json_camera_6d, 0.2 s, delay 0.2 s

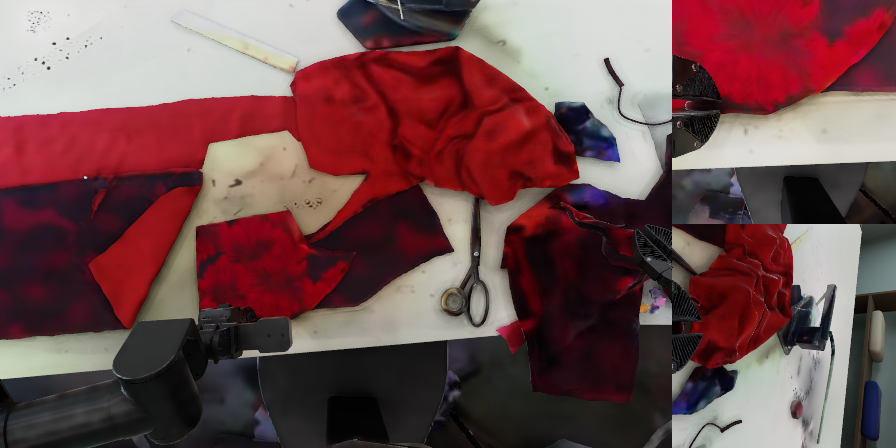R 457 19 781, -42 -71 57, 88 -48 5, 10. L -161 182 967, 17 7 98, 7 99 -8, 9. Camera 1010, 0 -8 -100
{"right": {"position": [0.457, 0.019, 0.781], "rotation": [-0.238, -0.523, -0.818, 0.877, -0.478, 0.050], "gripper": 0.010}, "left": {"position": [-0.161, 0.182, 0.967], "rotation": [0.983, -0.085, -0.162, 0.073, 0.994, -0.078], "gripper": 0.009}}

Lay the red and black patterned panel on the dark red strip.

{"right": {"position": [0.455, 0.016, 0.775], "rotation": [-0.242, -0.509, -0.826, 0.874, -0.485, 0.043], "gripper": 0.000}, "left": {"position": [-0.162, 0.191, 0.974], "rotation": [0.983, -0.085, -0.162, 0.073, 0.994, -0.079], "gripper": 0.030}}
